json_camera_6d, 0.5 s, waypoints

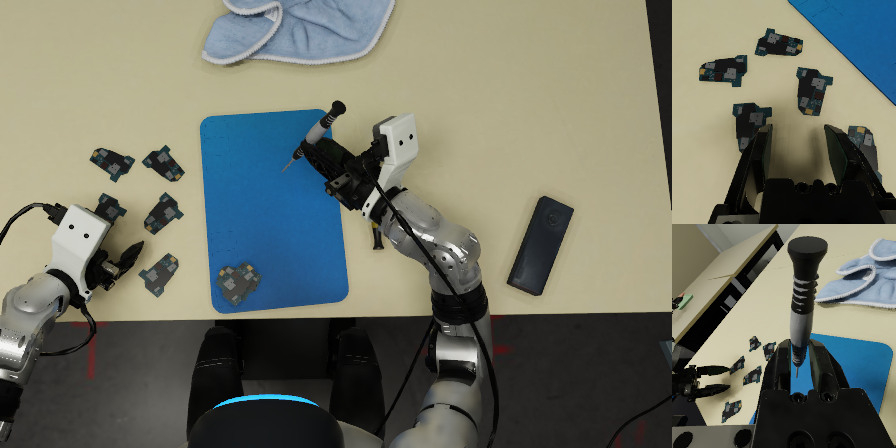R -28 -99 719, -71 -62 33, 66 -42 63, 14. L -298 17 807, 32 -48 82, 85 52 -3, 45. Camera 855, 9 -18 -98
{"right": {"position": [-0.028, -0.099, 0.719], "rotation": [0.249, -0.664, -0.705, 0.660, -0.416, 0.625], "gripper": 0.014}, "left": {"position": [-0.298, 0.017, 0.807], "rotation": [0.414, -0.703, -0.578, 0.852, 0.522, -0.025], "gripper": 0.045}}

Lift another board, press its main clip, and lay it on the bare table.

{"right": {"position": [-0.028, -0.099, 0.719], "rotation": [0.250, -0.663, -0.706, 0.660, -0.417, 0.625], "gripper": 0.000}, "left": {"position": [-0.208, 0.060, 0.791], "rotation": [0.456, -0.652, -0.606, 0.800, 0.598, -0.043], "gripper": 0.053}}
